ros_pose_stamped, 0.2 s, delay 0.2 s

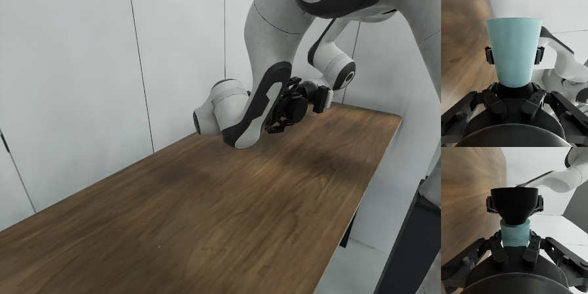R 519 -163 138, 30 95 -1, -7 3 100, 59. L 448 -153 132, -48 -87 -3, -8 1 100, 79. Camera 129 636 447, 54 -69 -48, -79 -61 -1
right_pose: {position: {x: 0.5193, y: -0.1634, z: 0.1381}, orientation: {x: 0.080, y: 0.705, z: 0.691, w: 0.135}}
right_gripper: {position: 0.0594}
left_pose: {position: {x: 0.4476, y: -0.1529, z: 0.1324}, orientation: {x: 0.687, y: -0.205, z: -0.149, w: 0.681}}
left_gripper: {position: 0.0787}

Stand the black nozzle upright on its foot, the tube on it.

right_pose: {position: {x: 0.5130, y: -0.2129, z: 0.1472}, orientation: {x: -0.103, y: 0.672, z: 0.673, w: 0.290}}
right_gripper: {position: 0.0192}
left_pose: {position: {x: 0.4525, y: -0.2064, z: 0.1068}, orientation: {x: 0.683, y: -0.356, z: 0.034, w: 0.637}}
left_gripper: {position: 0.0386}
